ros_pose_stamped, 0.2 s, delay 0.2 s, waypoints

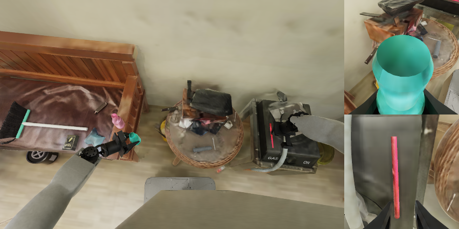R 413 -521 189, 1 -1 -100, 12 99 -1, 29. L 352 238 301, 46 -76 -47, -86 -52 0, 43. Base. Head 0 68. Camera 159 60 1115, 37 0 -93, 0 -100 0
right_pose: {position: {x: 0.4131, y: -0.5213, z: 0.1890}, orientation: {x: 0.058, y: 0.998, z: -0.004, w: 0.004}}
right_gripper: {position: 0.0286}
left_pose: {position: {x: 0.3517, y: 0.2376, z: 0.3008}, orientation: {x: 0.746, y: -0.421, z: 0.450, w: 0.252}}
left_gripper: {position: 0.0432}
base: {forward: 0.0000, left: 0.0000, turn_left: 0.000}
head: {pan: 0.000, tilt: 1.194}

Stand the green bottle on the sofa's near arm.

right_pose: {position: {x: 0.4231, y: -0.4926, z: 0.2428}, orientation: {x: 0.056, y: 0.998, z: -0.004, w: -0.003}}
right_gripper: {position: 0.0301}
left_pose: {position: {x: 0.3392, y: 0.3225, z: 0.2927}, orientation: {x: 0.742, y: -0.430, z: 0.445, w: 0.259}}
left_gripper: {position: 0.0303}
